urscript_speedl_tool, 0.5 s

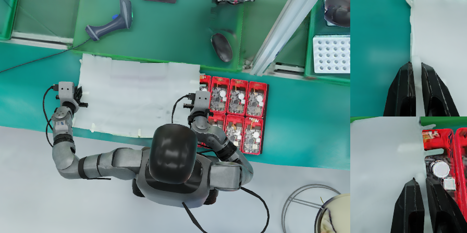R 77 1493 304, -2 64 77, 99 12 -7, 8. L -343 1516 338, 15 63 76, 99 -13 -9, 9. Camera 1529, 0 99 15, 100 0 0

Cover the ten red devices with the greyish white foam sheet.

speedl(in_tool([0.000, 0.000, 0.000, 0.00, 0.00, 0.00]), a=5) # right
rq_move(255) # right
speedl(in_tool([-0.003, -0.003, -0.001, 0.02, -0.01, -0.01]), a=5) # left
rq_move(255) # left
